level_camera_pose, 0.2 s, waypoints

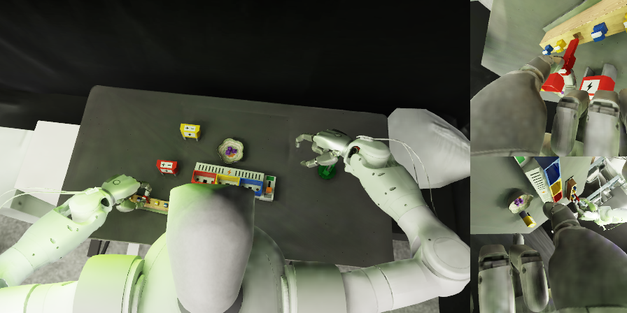R 231 1010 388, -57 82 -9, 16 0 -99, 50, tips -55 -60 201, -53 -120 201, -29 -73 101, -9 -77 96, 10 -85 87. L -281 1101 264, 34 94 -6, 17 0 99, 9, tips -40 87 191, -42 105 191, -23 80 98, -2 81 92, 15 86 84. Camera 1199, 1 94 35, 100 -1 0
R558752347443582491516500401050t500500500i500500500m500500500r500500500l500500500 L430775316534594494517500599009t500500500i500500500m500500500r500500500l500500500

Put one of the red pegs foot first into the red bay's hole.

R546750343441580500526519406025t506486497i505513497 L433771317543589484512512599000
